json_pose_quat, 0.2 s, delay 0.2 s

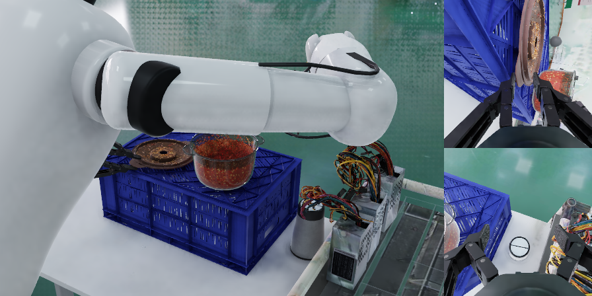R 645 -108 355, 59 36 -72, 51 -86 -1, 93. L 405 305 223, 84 -38 -40, 37 -14 92, 27. Camera -416 -697 978, 67 56 -49, 65 -76 0
{"right": {"position": [0.645, -0.108, 0.355], "rotation": [0.101, -0.895, -0.245, -0.358], "gripper": 0.093}, "left": {"position": [0.405, 0.305, 0.223], "rotation": [0.465, 0.696, 0.463, 0.292], "gripper": 0.027}}

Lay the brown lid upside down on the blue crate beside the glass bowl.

{"left": {"position": [0.378, 0.311, 0.233], "rotation": [0.425, 0.764, 0.424, 0.239], "gripper": 0.028}}
